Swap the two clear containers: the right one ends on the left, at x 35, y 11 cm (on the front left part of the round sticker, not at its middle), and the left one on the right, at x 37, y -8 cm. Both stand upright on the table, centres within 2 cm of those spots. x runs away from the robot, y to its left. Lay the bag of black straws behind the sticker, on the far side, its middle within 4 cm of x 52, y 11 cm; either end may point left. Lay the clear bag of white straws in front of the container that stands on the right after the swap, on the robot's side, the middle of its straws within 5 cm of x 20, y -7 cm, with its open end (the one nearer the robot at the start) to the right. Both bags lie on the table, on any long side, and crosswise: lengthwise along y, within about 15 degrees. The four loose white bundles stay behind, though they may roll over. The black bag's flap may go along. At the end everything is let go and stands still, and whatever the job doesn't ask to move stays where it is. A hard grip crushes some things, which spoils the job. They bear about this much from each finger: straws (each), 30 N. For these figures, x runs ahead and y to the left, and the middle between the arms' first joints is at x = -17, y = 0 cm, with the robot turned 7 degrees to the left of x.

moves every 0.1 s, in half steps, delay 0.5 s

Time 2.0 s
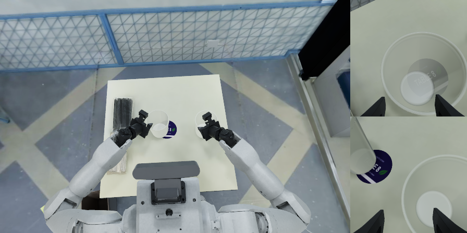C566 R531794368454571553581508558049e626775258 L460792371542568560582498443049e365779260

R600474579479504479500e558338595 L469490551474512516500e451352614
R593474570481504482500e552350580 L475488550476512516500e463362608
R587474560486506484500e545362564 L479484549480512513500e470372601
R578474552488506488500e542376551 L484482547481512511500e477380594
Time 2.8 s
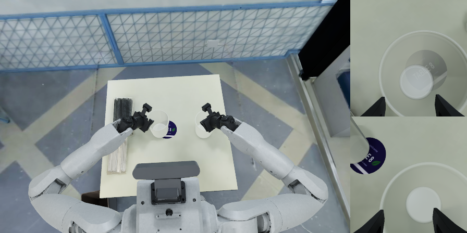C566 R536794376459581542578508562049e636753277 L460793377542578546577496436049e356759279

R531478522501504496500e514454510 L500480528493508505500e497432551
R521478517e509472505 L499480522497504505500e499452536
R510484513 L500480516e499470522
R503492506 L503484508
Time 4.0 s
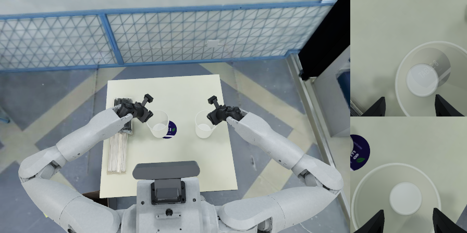C566 R544790382463583541580506560049e641739283 L459790384541583537573495431049e355742293

R525540535 L512544525
R511536523 L512540514e509482523
R502536514e495498511 L508536511e503474524
R504538514e498496512 L502528516500502500500
R508526513 L500506526
R503500518 L505498518
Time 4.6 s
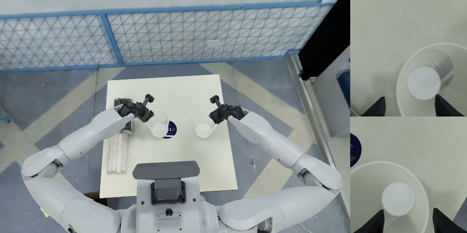C566 R550796387465584541581505559049e640739283 L460797387541584536573494432049e356743295

R498498514 L505508505e500478512
R495510505 L503510504e498474514
R496514503 L497506507
R496514503e499490508 L501492518506498497500
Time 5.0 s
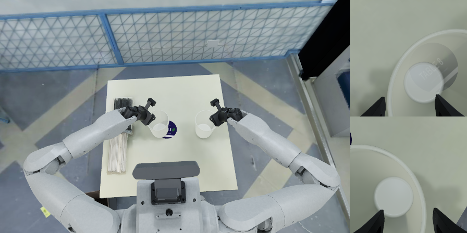C566 R550807386464585538580507559049e640740284 L461805387541584534572492431049e358741298

R496514503e499488510 L501504508
R499510504 L503510504
R501500510 L503510504e503492508
R501502506 L502506502e501490508
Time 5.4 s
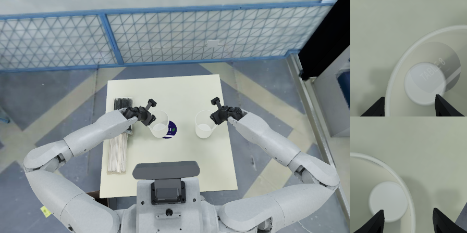C566 R551806388464584540580506559049e639740285 L461808387541585534572493431049e358740299

hold
L501490508
L501490508
L501494506
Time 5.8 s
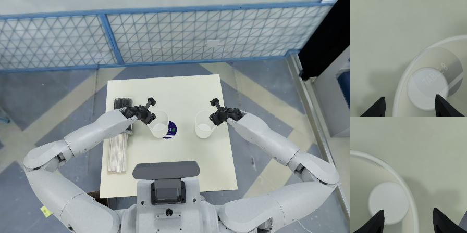C566 R550808389463584541580506559049e639739286 L462809388542583536572493431049e358739300

L501496504
hold
hold
hold
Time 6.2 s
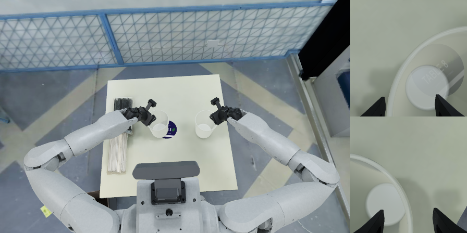C566 R551809389464584541580506559049e639739286 L461811387542584535572493431049e358739300

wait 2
R500500500500502500460 L500500500500500500460
R500502498500502500460 L500500500500500500460
R500502498500500500465 L500500500500500500465
R500502500500500500486 L500500500500500502486
R500500500500500500489 L500500498500500502491
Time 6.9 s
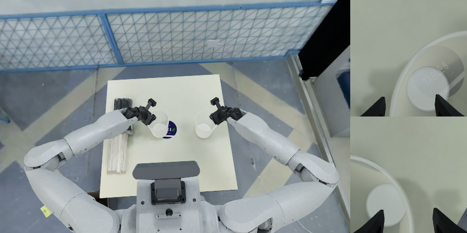C566 R550809389464584541580506559043e639739286 L461810388542584535572493431042e358739300

R500500500500500500489 L502500498500500500491
R500500500500500500489 L500500500500500500491
R500470498 L498470500
R500438498 L500438498
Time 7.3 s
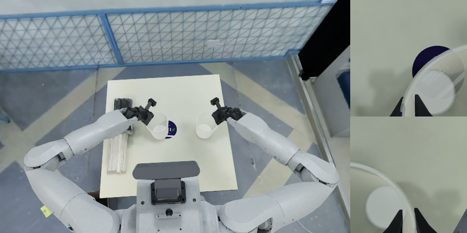C566 R550809389463584541580506559012e639739286 L461810388542584535572493431010e358739300

R498450498 L502444502
R506468511 L499470508
R505490509
R504496501 L499508496
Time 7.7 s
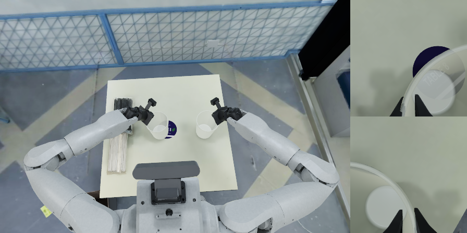C566 R550809389464584541580506559012e639739286 L461810388541584535572493431010e358738300

R502496502 L499508496
R502498502 L498504498
hold
hold
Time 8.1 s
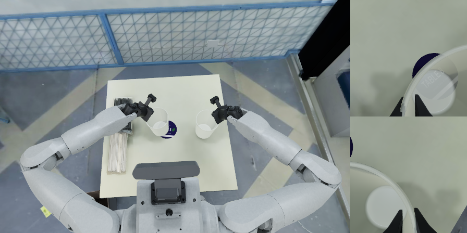C566 R549803388463584540580507560012e640737286 L462800389542583536572494431010e357735301

R499498478500498500490 L521500505500506500491
R498498454500494500490 L542500510500510500491
R496500432500492500490 L564500513500514500491
R497502424498492500490 L579496513500516500491
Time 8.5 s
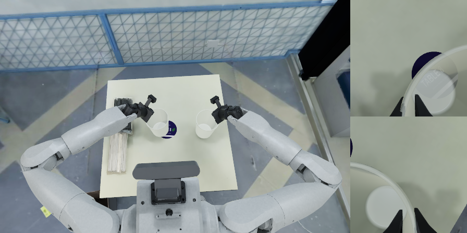C566 R549803388463584540580507560012e640737285 L462801389542583536572494431010e358736301

R497506434498492500490 L564494513500514500491
R497504438500492500490 L563492515500512500491
R494502432500492500490 L563494515500512500491
R497500434500492500490 L559496514502512500491
R498502432498492500490 L567496505502514500491
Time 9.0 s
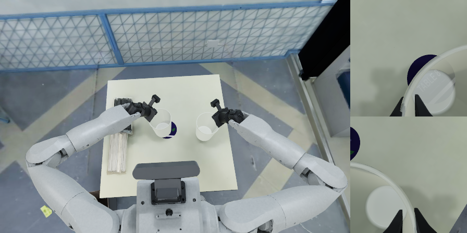C566 R548801378461583539578506563012e643734281 L471803390544584531567493426010e363737306

R496502428498492500490 L573498502500514500491e546492542
R495500438500492498490 L565498501500512498491e542492537
R494500446500492500490 L569492500502514498491
R495500452500494500490 L574494494502514500491
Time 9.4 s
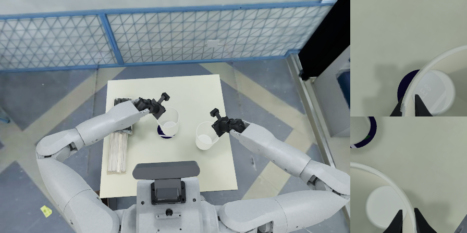C566 R547801366459583538574506567012e647729274 L482802393546584528561493421010e371737314

R496502460 L558496498502510500491
R501502478 L565498491500512500491
R501500494 L565504489500512500491
L556502496502510500491
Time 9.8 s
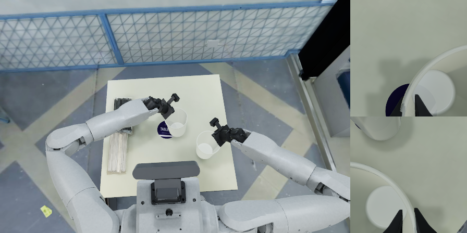C566 R546801353457583535570506571012e649724267 L496803392549584523553492415010e380737322

L551504493500510500491
L542506496500508500491
L536506499502506500491
L524502497
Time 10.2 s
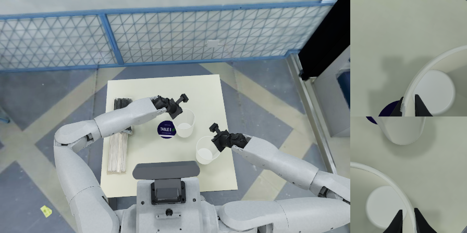C566 R546801348457584534569507572012e650723265 L506804391550584520547493412010e386737326

L514508498
L506514499
L504516499
L504514499
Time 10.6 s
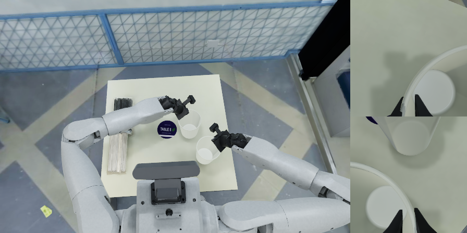C566 R546801349457584534569507572012e650723265 L514805390551584518543493410010e392738329

L504516497
L506514497
L506514497e505520495
L504508497e503518495
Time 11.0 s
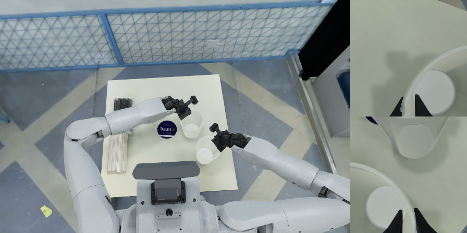C566 R546801349457584534569507572012e650723265 L516806391552584518542494410010e394739330

L503506495
L502502498
hold
hold
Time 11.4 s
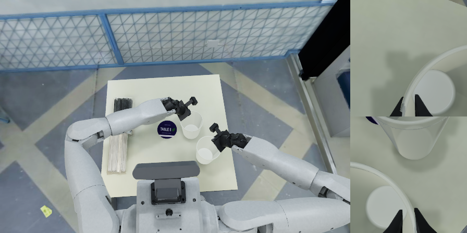C566 R546801349457584534569507572012e650723265 L516810391551584519542494409010e395740329

L502500498498502500537
L502500498498502500537
L502500500500502500530
L500502500500500500510
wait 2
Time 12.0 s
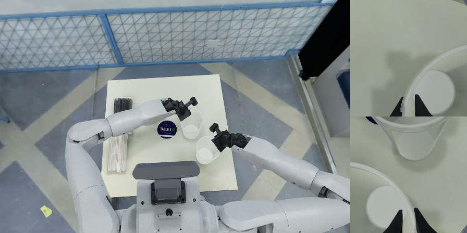C566 R546801349457584534569507572012e650723265 L516810390552584517542493409026e395742329

hold
L496472501
L494444501
L468434504502504502500
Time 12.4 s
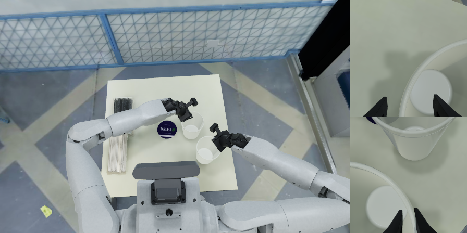C566 R546801349457584534569506572012e650723265 L516810390552584517541493409046e395741329

L443432514504506501500
L421462515503504504500
L415486514505504503500
L416500508503506504500
L445504500
L448498505502502502500e468504476
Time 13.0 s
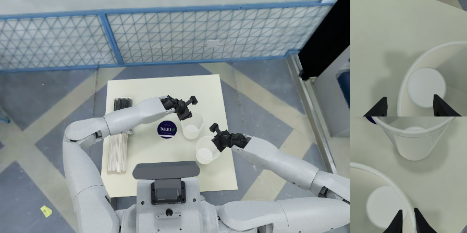C566 R546801349457584534569506572012e650723265 L511799390552584515538493408046e389736328

L440496506502506502500e462506471
L428496504502506502500
L438504507
L440504506501502504500
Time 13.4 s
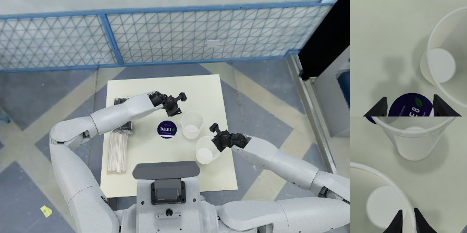C566 R546801349457584534569506572012e650723265 L497800391550585514536494407046e381730325

L438498503500506502500
L426496508503506504500e463506465
L441494512e471518468
L441504508502502502500
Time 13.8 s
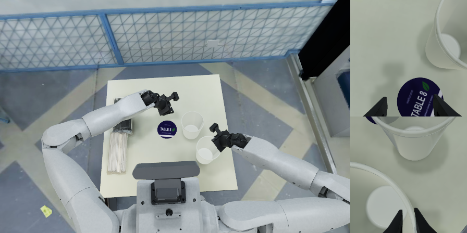C566 R546801349457584534569506572012e650723265 L484799393550586514533497406046e374729320

L434522493498506502500
L423516501500506502500e469508466
L443502508e478516473
L443504512502500502500
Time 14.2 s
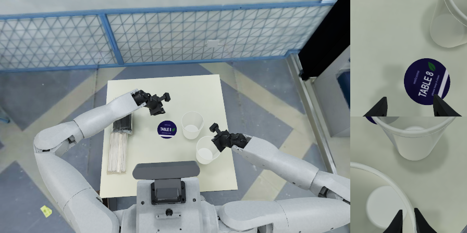C566 R546801349457584534569506572012e650723265 L474795396549586515529501404046e369728316

L439518500498506502500
L427520500499508504500
L443510508e484518476
L441506510500500502500e484524474
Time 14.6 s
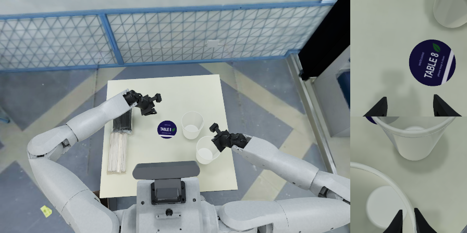C566 R546801349457584534569506572012e650723265 L461799395548587513526500403046e363729310

L436510507500502500500
L424532495496506503500
L441522498
L442512506500502502500e489512481
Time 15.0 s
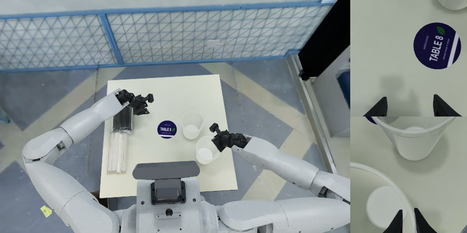C566 R546801349457584534569506572012e650723265 L450801396547588510521500402046e360730306

L436512505500506502500e489514479
L428518502498506502500
L443522498
L442518502499502504500
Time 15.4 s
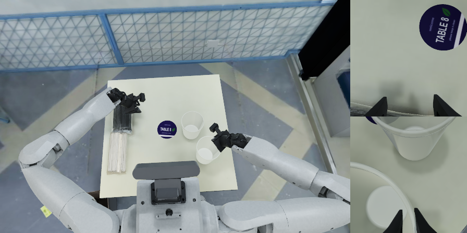C566 R546801349457584534569506572012e650723265 L438804396546588508519499402046e357732302

L436514505500506502500
L428516504500506502500
L446510504e494510487
L444510504501502504500e494512487
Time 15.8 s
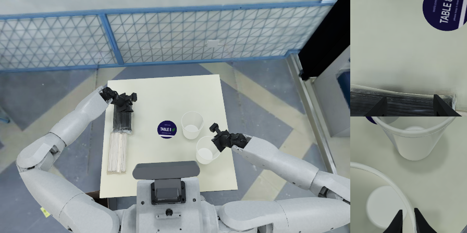C566 R546801349457584534569506572012e650723265 L427806397546589507516499401046e356732300

L444516502498504502500
L443522498496506503500
L450518501
L470508500
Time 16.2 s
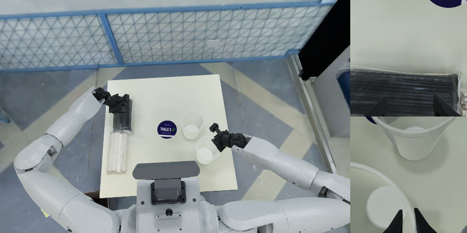C566 R546801349457584534569506572012e650723265 L416809398544590505512500401046e354732298

L476506499500502500500
L476506499
L474508500500502502500
L480508499
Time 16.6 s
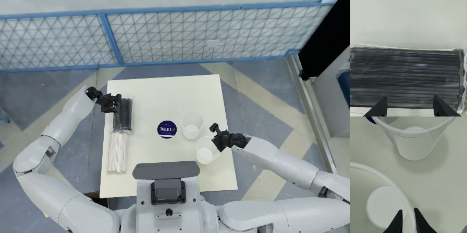C566 R546801349457584534569506572012e650723265 L406810399544590503508500400046e353733296

L481506497
L482506499498502502500
L482506499
L482506501
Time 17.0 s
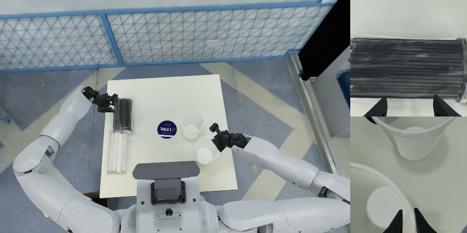C566 R546801349457584534569506572012e650723265 L402811400544590503507500400046e353733296

L490502499
L496502499
hold
hold
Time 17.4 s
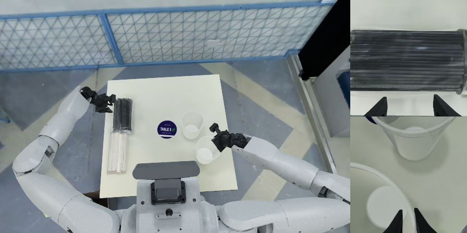C566 R546801349457584534569506572012e650723265 L398812399543590502507499400046e353733296

hold
L488526488500502500540
L477552479500502500540
L477550479500500500531
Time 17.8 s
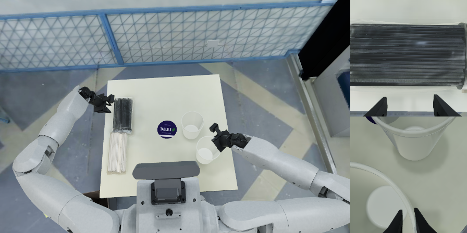C566 R546801349457584534569506572012e650723265 L397812399543590502506499400046e353733296

L475558477498500500511
L477560481
L475568481
L490572485
L502580488e521546503
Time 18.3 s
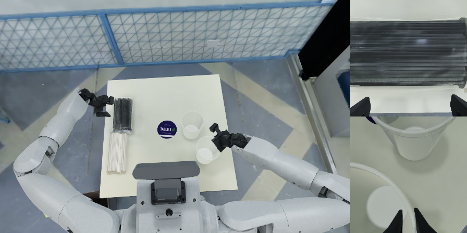C566 R546801349457584534569506572012e650723265 L395819397543590502505499400087e353735295

L509566493e521542505
L529552494
L542540498
L564518511
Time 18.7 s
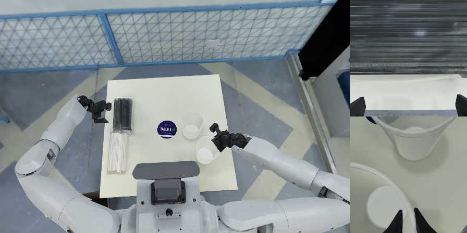C566 R546801349457584534569506572012e650723265 L389832394542591502505500400089e354740293

L577504515
L564500511
L566496513
L571496516
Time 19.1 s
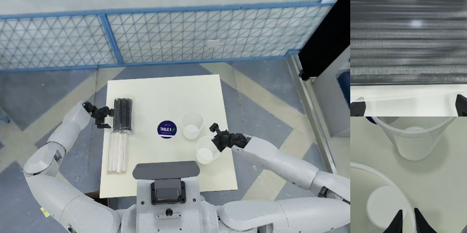C566 R546801349457584534569506572012e650723265 L393843391542591500505498400089e357745294

L567496517
L577496515e527520516
L579496515e529524516
L570498512
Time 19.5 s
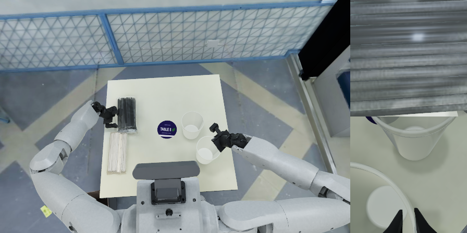C566 R546801349457584534569506572012e650723265 L406844394542591500506498400089e361748298

L570504496500492500500
L571504486500482500500
L569502472498472498500
L558502466498464498500
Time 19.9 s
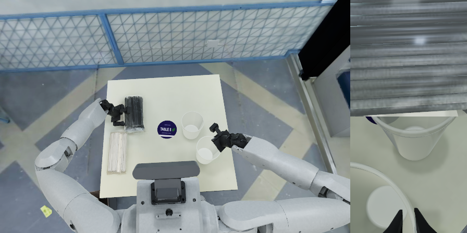C566 R546801349457584534569506572012e650723265 L419841399542591502506500400089e365750301

L552502464498462498500
L549506463498462498500
L556506466498462498500
L560506467498462498500
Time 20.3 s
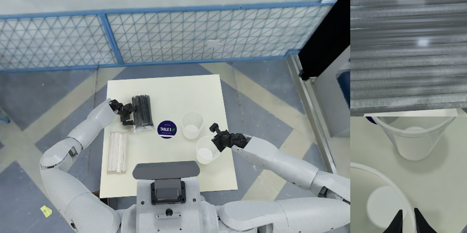C566 R546801349457584534569506572012e650723265 L431842397541591507517500401089e367753301

L563508473498464498500
L569510474496464499500
L574510477496464499500
L576510479497464496500
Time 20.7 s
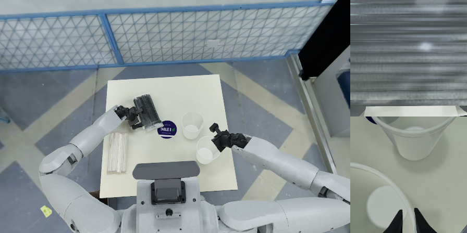C566 R546801349457584534569506572012e650723265 L441842393536591521548501412089e366760294

L576512483497464496500
L579514485495464497500e545528516
L574506498495464497500
L569490518500460498500
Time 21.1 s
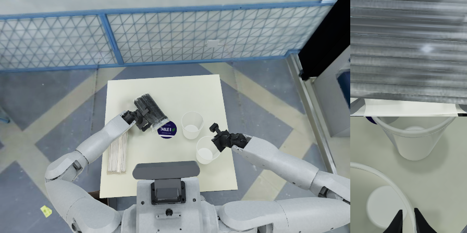C566 R546801349457584534569506572012e650723265 L450841392529591530568502427089e371768291

L577494517499462496500e583548513
L576508507497466496500e575536518
L549508503497480496500
L538502509498484498500
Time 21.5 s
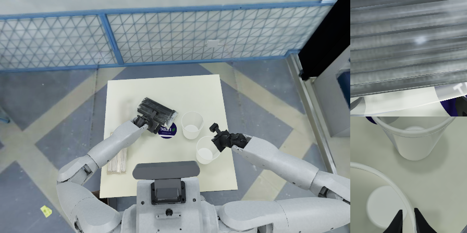C566 R546801349457584534569506572012e650723265 L462845390520591535585501448089e381778290

L525498517500480500500e528498524
L525500519500478500500e523490531
L530496514500486498500
L515486518502492498500
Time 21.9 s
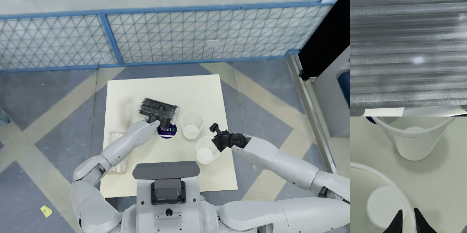C566 R546801349457584534569506572012e650723265 L475843394513591540595500469089e393785293

L512492512502492498500e501482524
L509498509500490500500e498478529
L506494515500490502500
L507488521502490500500
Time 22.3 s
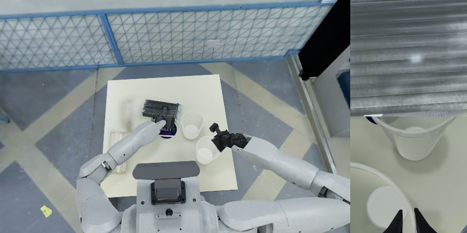C566 R546801349457584534569506572012e650723265 L480844396508591540598500482089e399785297

L514496512500490500500
L513498506500492498500e490458544
L502490514
L491482520
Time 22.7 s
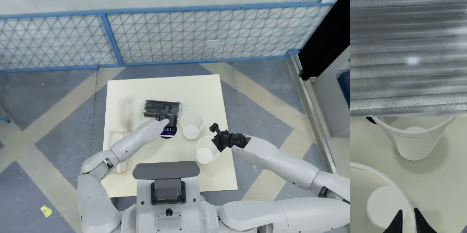C566 R546801349457584534569506572012e650723265 L481844398504591542599500489089e400783301

L490490514
L496500503
hold
hold
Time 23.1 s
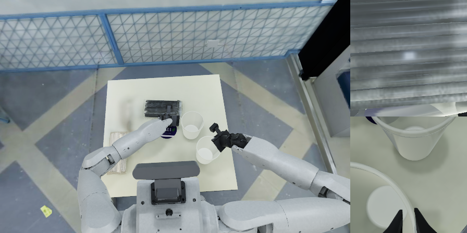C566 R546801349457584534569506572012e650723265 L485845397504591540600499492089e401780305

L497472492498504500460
L496444484498510502460
L472422486498518502460e426402545
L452398503502522502469e417404530
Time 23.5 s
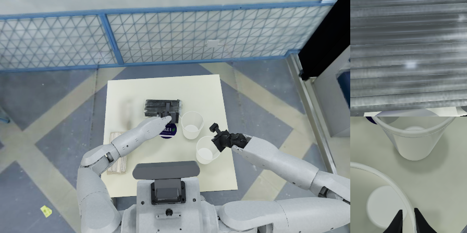C566 R546801349457584534569506572012e650723265 L483843400504591542600499493089e399777307

L447414510502518502486e428418518
L434450505500518502500
L432474493498522502500
L426488478494526503500
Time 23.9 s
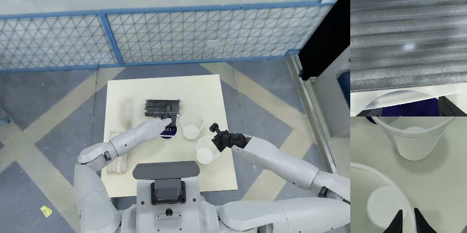C566 R546801349457584534569506572012e650723265 L483841394505592538599500487039e394770310

L442490492498514502500e451446495
L443484498500514502500e453440497
L440466506502520502500
L428462504500524502500
